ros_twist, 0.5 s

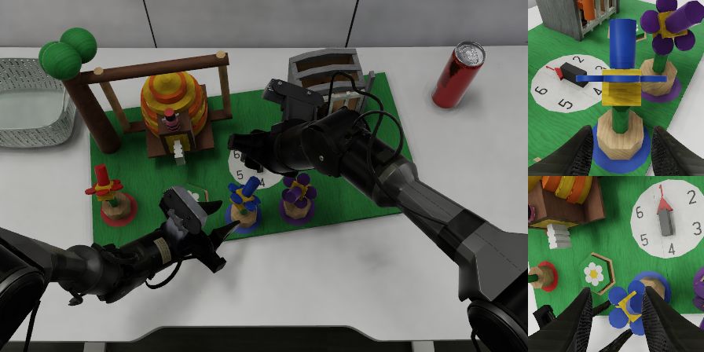R 348 6 186, 32 42 -85, 0 -90 -44, 33. L 288 63 81, 56 -65 -51, -75 -66 0, 37. Camera -1 -8 889, 41 1 -91, 2 -100 0

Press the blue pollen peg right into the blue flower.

right_twist: {linear: {x: -0.033, y: -0.006, z: -0.024}, angular: {x: -0.03, y: 0.16, z: -0.16}}
right_gripper: {position: 0.032}
left_twist: {linear: {x: 0.000, y: -0.001, z: 0.001}, angular: {x: 0.00, y: 0.00, z: 0.01}}
left_gripper: {position: 0.038}
